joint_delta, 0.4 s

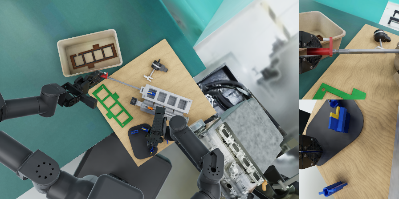R joints -64 -20 103 -78 -168 46 -77, 217 -64 43, -48 -14 -87, 29 -96 -1, 4. L joints -63 86 -113 -117 6 18 13, 396 345 96, 71 -22 -67, -70 -12 -71, 16. Camera 356 33 1532, 4 3 -100, 50 -87 0

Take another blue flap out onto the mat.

R502507502515498507501515 L500500500500500500500484
